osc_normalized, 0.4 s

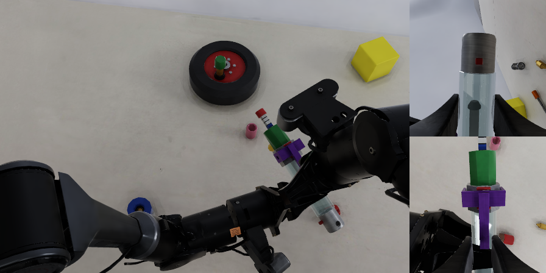R 269 -180 191, 24 18 -95, 66 -75 2, 17. L 258 -192 136, 46 -88 -6, 22 18 -96, 30. Camera 10 -61 722, 48 7 -87, 14 -99 0

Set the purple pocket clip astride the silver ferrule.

[0.001, 0.007, -0.012, 0.000, 0.000, 0.000, 0.66, 0.000, 0.000, 0.000, 0.000, 0.000, 0.000, 1.00]
